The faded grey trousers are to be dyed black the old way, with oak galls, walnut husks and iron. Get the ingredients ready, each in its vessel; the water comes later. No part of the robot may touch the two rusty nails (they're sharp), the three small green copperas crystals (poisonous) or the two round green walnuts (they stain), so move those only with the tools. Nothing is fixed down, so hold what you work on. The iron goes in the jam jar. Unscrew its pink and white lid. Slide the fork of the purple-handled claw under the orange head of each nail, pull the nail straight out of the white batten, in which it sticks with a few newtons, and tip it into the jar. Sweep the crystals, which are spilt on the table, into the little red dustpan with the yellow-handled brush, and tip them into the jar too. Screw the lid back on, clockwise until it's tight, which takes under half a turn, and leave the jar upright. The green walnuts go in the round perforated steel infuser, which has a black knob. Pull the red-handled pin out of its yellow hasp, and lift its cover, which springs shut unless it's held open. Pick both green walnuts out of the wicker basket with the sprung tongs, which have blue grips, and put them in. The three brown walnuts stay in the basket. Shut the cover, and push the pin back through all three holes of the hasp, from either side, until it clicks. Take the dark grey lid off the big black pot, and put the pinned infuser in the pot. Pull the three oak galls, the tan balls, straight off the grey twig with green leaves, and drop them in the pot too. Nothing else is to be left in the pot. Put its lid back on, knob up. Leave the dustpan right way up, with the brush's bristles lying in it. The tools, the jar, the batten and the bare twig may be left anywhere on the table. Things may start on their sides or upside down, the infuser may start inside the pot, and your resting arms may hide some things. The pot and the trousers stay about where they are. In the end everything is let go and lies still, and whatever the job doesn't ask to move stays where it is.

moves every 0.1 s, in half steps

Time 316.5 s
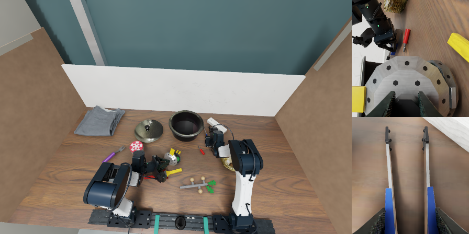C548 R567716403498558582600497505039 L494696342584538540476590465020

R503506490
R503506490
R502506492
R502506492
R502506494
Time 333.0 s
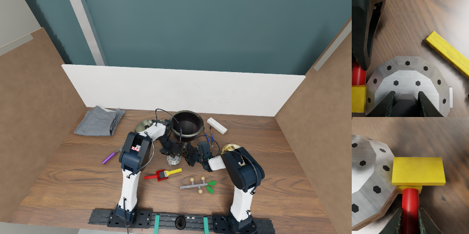C548 R515713365433559546554496584014 L503704355537588470444495417020

L500506494
L500506494
L500506494
L500506494
L502506494
L502506494
L502506494
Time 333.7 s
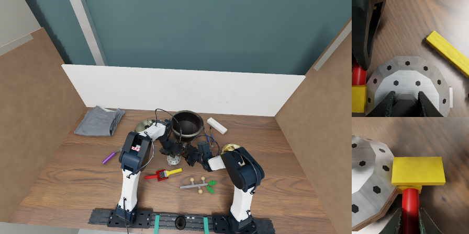C548 R514713365433559546555497584014 L503704355537588470445495417020

L502506492
R502500502500502498490 L502506492
R506500502 L502506492
R506500502500502498515 L502506492
R506500502500502500515 L504506492
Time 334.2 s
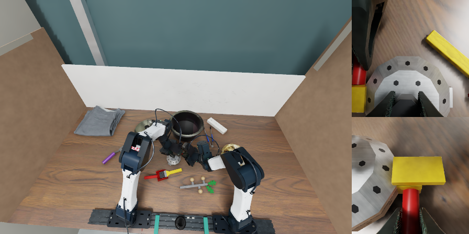C548 R514713366434559546555497584021 L503704355537588470445495417020

R506500502500502500512 L504506492
R508500502 L504506492
R508498504 L502506492
R506498504 L504506492
R506498504 L504506492
R506498502 L504506492
R504498502 L504506492
L502506492
L504506492
L504506492
R513480487502498500500 L504506492
R527460477504496502500 L502506492
R538436464504496502500 L502466500500486494490
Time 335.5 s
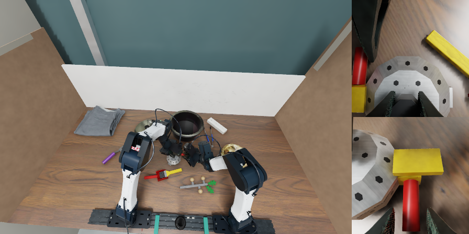C548 R517711364435561545556498583027 L503704355537588470445495417020

R540420460506492504500 L500426506501470490490
R538422450506484506500 L500414508503462488490
R535432440506476506500 L508404510505460486490
R531438430506470506500 L524398507507462482490
R529434436510468507500 L534400502505462478490
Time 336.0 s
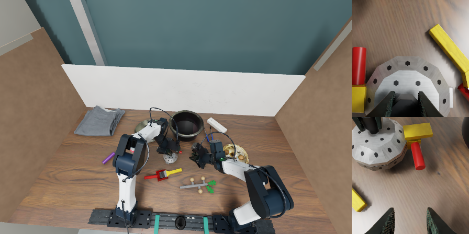C548 R527698354431561540551501586027 L498699357539590479462494408020

R527426445514468507500 L534404498505460476490
R522428453516470507500 L534410496503462476490
R509454478514480503500 L536408492503460476490
R502480500510492499500 L540404492505456478490
R498494504504496498500 L538400492507450476490
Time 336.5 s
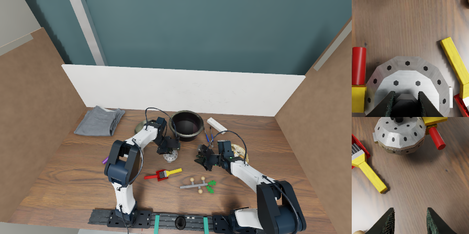C548 R531691348427559534542500591027 L498694358544590492486498401020

R498496502 L534398494507448476490
R498496502 L534398490505448474490
R498496502 L534402490503448474490
R498496502 L532402490503446474490
R498496502 L530402493505446474490
